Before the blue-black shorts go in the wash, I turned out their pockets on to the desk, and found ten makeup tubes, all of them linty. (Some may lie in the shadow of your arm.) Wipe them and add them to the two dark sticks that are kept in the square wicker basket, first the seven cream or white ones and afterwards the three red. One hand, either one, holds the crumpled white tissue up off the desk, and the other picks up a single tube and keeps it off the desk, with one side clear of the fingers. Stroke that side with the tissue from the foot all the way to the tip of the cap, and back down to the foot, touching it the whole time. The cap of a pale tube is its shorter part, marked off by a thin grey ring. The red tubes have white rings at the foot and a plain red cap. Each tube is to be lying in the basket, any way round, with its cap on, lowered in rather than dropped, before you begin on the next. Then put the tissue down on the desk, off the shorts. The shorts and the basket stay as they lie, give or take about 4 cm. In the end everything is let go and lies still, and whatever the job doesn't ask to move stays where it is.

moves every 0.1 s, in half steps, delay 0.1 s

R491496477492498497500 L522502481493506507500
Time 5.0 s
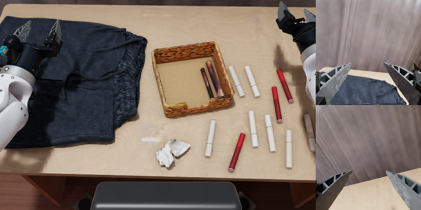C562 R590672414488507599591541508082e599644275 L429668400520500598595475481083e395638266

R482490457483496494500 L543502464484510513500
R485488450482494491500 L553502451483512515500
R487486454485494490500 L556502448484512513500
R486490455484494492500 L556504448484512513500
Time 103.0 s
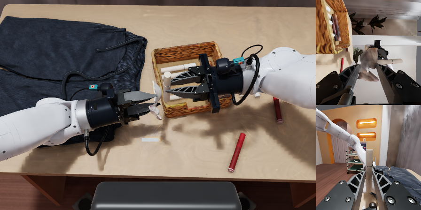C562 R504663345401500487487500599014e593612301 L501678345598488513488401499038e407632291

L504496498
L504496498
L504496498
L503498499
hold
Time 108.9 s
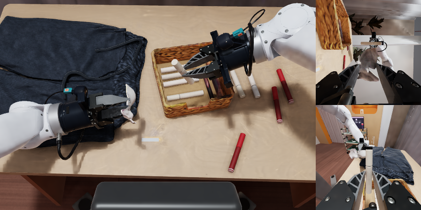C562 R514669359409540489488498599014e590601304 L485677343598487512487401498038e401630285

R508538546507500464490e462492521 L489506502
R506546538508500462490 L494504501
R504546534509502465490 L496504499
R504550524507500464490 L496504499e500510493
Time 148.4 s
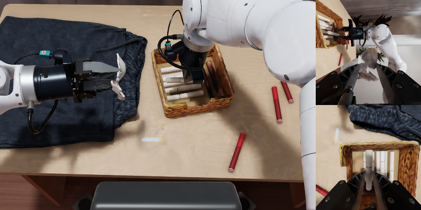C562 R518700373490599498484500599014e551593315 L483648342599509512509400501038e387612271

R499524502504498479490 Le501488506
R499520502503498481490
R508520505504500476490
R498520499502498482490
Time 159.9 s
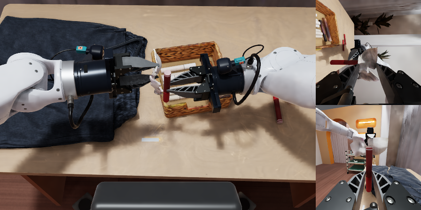C562 R505663345401500488488500599013e593612301 L501648345599509513509400501038e392611282

L494560498
L496576499
L497582501
L498558499
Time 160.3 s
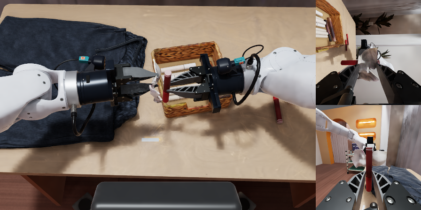C562 R505663345401500488488500599013e593612301 L501658345599508512508400500038e395615284

L498558499
L498568499
L498578496498500499490
R496496499 L499574494499500494490
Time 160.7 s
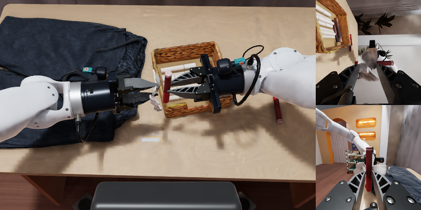C562 R505663345401500488488500599013e593612301 L500667346599507513507400500038e397620287

R497494501 L501558496502500487490
R497494501 L502544494500500481490
R497494501 L501522496500500481490
R497494501 L499502497502500482490
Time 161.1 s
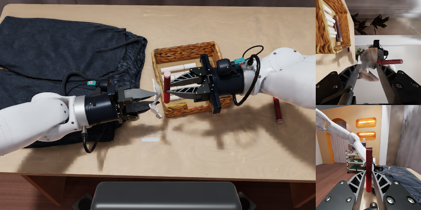C562 R505663345401500488488501599013e593612301 L501676345599493513493400499038e404628290

R499496502 L496472499501500491490
L496450499
L494424501
R501504498 L496412502e465468477
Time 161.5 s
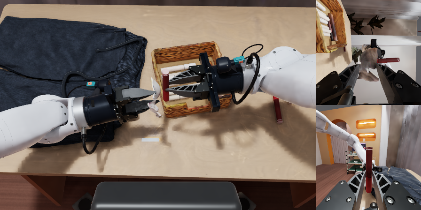C562 R504662345401499488488500599013e593612301 L500673344598488513488401499038e404629289

R501506498 L498408503e468470476
R502506497 L496408502
R502508497 L499418502502500504490
R502508497 L501430503501502513490
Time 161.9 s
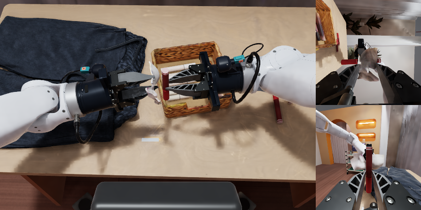C562 R504661346401499488488500599013e593612301 L500655345599489513489401499038e396622285

R502508497 L499450502500502519490
R501506496 L501464503500500522490
R501506496 L502480501499500521490
L500486500501500517490
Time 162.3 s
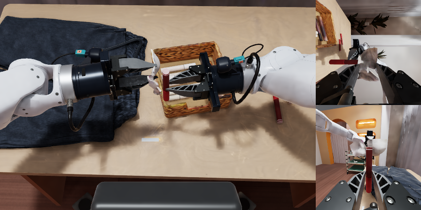C562 R504662345401500488488500599013e593612301 L500648345599502513502400501038e393615282

L499492502502500508490
L499494502
hold
L499500502
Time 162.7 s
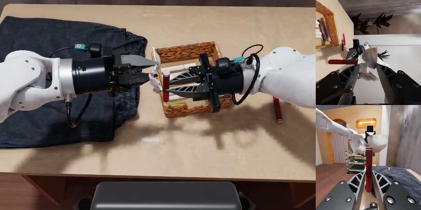C562 R504662345401500488488500599013e593611301 L501646345599509512509400501038e391612281

L500500500
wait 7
R522502514505500489490 L479502499
R544504528507502478490 L460502495
R546502554510506471490 L453508498
R539506564513506465490 L456512502
R526508567513506465490 L464514500
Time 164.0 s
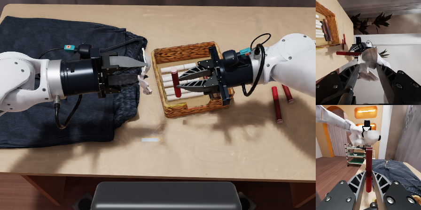C562 R511665351402517489488498599013e593606301 L495646344599508512508400500038e390611278

R517510569513506465490 L468516501
R511512567511504464490 L480512501
R508512568511504464490 L491508503
R505518565513504465490e466484519 L496506502
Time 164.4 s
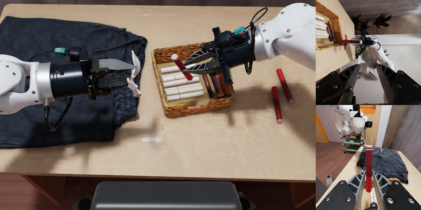C562 R515669363410543494491493599013e589600305 L490647343599508512508400500038e389611276

R506524561513504465490e464490519 L496506502
R503530557512504467490 L496504502
R502538552511504464490 L496504502
R501544546511504464490 L497504501
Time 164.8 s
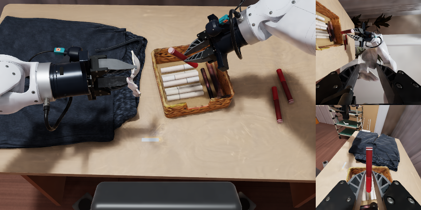C562 R516676375424565501491487599013e581597309 L490647344599508512508400500038e389611276

R499546542511504464490
R498550537511504464490
R496550531511502464490
R497552527511502464490
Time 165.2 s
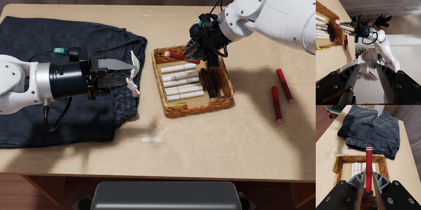C562 R517688383444582509490482598013e571596312 L490648344599509512509400501038e389611276

R495554526510504466490
R495550518509504465490 Le501490506
R497546515510502463490 Le501488506
R494538513511502464490
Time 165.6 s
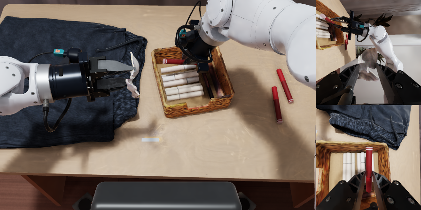C562 R517699387468593517487478597013e560598315 L490648343599509512509400501038e389610276

R493534510509504468490 L502496501
R494518506505502482490
R496516507505500484490
R502516511509502479490
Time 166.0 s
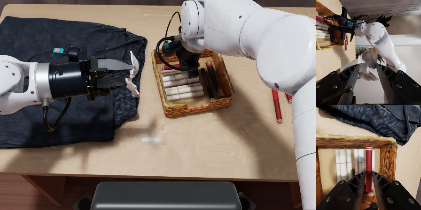C562 R517705389486597522485476596013e551599316 L490648344599509512509400501038e389610276

R494514506505502484490
R495510504502500494490
R500510507
R503512507
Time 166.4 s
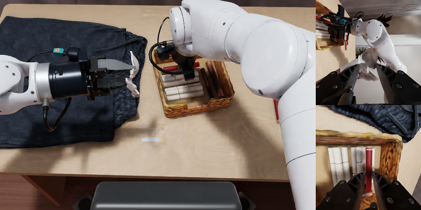C562 R517708390495597525483474595013e547602316 L490648344599509512509400501038e389609276

R501514506
R501514506
R499508504
hold
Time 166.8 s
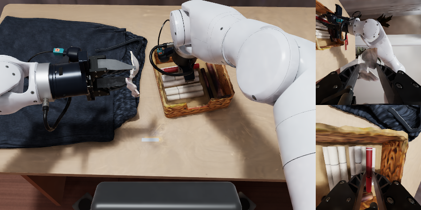C562 R517710390495597525483474595013e546605315 L490648344599509512509400501038e389609276

R501498503
R501498503
R501498503
R501498503
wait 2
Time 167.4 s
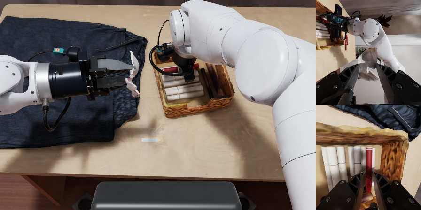C562 R517711391495597525483474595013e546605315 L490648344599509512509400501038e389609276

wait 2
R500500500500500500514
R500500500500500500509
R500500500500500500505
hold
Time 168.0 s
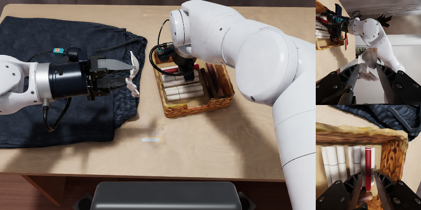C562 R517710391495597525483474595022e546605315 L490648344599509512509400501038e389609276

hold
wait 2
R502476494
R503452488
R514426485499490497507
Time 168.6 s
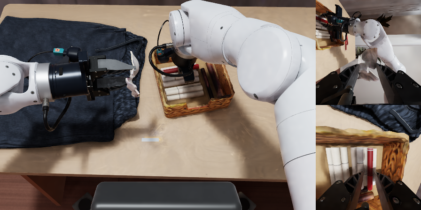C562 R517708389495597525482475595021e547602315 L490648344599509512509400501038e389609276

R526414479498478496507
R546432477498472496500
R562456478498470496500
R556476480498478496500
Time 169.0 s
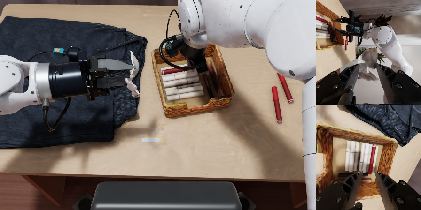C562 R522695384493597522465477591027e553587314 L490648344599509512509400501038e389609276

R557486482498480496500
R565492478498474496500
R560496482498478496500
R560498482497478498500
